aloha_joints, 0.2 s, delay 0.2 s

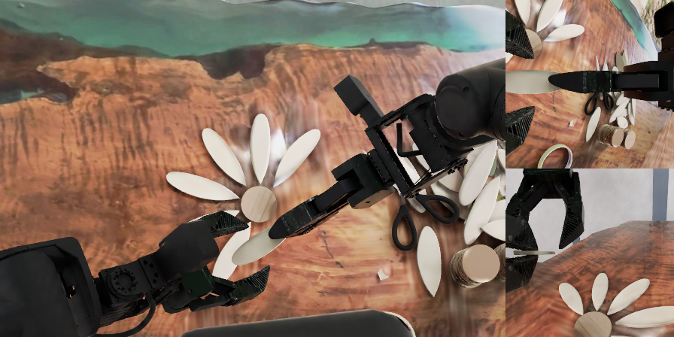R joints -66 -38 110 -77 -113 47 35, 236 -25 130, -41 81 -42, 8 -43 -90, 4. L joints -18 60 -70 -130 39 29 4, 221 5 120, 23 -70 -67, -91 -40 12, 60. Camera 160 14 1187, 16 -1 -99, -7 -100 0
[-0.305, 1.047, -1.229, -2.266, 0.689, 0.498, 0.067, 0.64, -1.149, -0.659, 1.924, -1.348, -1.980, 0.826, 0.605, 0.05]

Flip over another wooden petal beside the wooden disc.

[-0.305, 1.046, -1.229, -2.265, 0.689, 0.498, 0.066, 0.23, -1.149, -0.659, 1.924, -1.347, -1.980, 0.826, 0.605, 0.00]
